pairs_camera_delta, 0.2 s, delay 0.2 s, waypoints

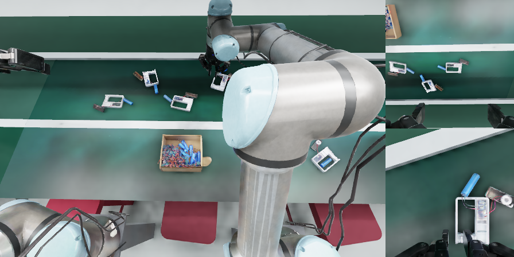R 92 -250 894, 2 42 91, 94 29 -16, 25. L -371 -134 448, 4 -6 100, -100 -3 4, 87. Camera 766, -2 -42 -91

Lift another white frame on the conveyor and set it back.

R: position x=+9 y=+5 z=+40 rotation rx=+0.1 ry=+0.2 rz=+0.4 grip=-1 | L: grip=+1
